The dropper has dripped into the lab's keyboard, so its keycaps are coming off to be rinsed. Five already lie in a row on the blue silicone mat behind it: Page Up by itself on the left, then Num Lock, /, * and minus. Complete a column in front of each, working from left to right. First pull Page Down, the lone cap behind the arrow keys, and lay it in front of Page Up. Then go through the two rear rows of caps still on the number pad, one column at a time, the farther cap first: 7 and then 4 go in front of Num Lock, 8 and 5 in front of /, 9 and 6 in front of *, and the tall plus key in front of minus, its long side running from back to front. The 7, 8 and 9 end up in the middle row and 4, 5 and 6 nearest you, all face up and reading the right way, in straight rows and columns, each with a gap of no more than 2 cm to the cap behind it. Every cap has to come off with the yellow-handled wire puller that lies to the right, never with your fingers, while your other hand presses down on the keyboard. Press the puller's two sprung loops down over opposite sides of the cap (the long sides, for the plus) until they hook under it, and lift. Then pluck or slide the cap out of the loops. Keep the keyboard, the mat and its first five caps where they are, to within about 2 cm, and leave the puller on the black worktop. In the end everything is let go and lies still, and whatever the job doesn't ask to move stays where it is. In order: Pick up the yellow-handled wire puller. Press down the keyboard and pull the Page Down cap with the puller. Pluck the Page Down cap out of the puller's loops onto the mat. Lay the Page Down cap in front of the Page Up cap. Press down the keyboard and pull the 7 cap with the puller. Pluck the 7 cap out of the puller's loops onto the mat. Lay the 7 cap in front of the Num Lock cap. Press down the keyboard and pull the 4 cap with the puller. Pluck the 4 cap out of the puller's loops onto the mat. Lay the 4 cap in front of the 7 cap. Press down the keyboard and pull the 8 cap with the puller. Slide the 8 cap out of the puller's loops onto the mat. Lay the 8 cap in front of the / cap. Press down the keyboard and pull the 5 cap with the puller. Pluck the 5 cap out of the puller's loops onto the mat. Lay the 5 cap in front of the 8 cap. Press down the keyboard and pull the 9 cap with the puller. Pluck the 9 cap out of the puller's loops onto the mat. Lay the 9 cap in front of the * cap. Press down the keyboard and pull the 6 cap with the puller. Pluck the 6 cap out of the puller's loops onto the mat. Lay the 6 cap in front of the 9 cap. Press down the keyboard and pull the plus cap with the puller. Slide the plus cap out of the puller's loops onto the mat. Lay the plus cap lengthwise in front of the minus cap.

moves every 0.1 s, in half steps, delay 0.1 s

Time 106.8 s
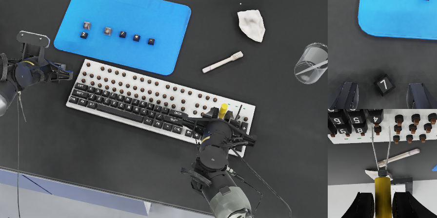C568 R530721340523561576404500529013 L423742381513581557598499479038

L502474521515460503500
L506474519522462504500
L508476516529466504500
L508480513534470507500
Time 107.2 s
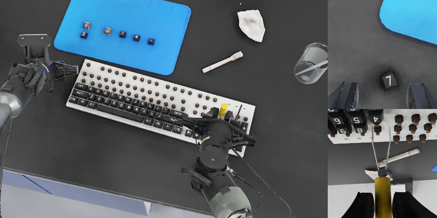C568 R530721340523561576404500529013 L422742380495582557600502506038

L512482511537474507500
L514478515531488505500
L515476513528486505500
L512478511525482510500
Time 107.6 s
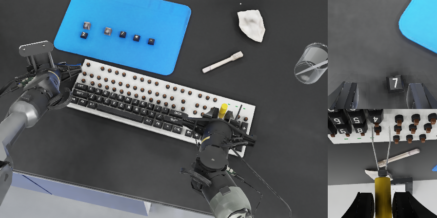C568 R530721340523561576404500529013 L422742380480573566597503526038

L510478510520472510500
L506482509512466511500
L503484510507468510500
L500480510507468510500
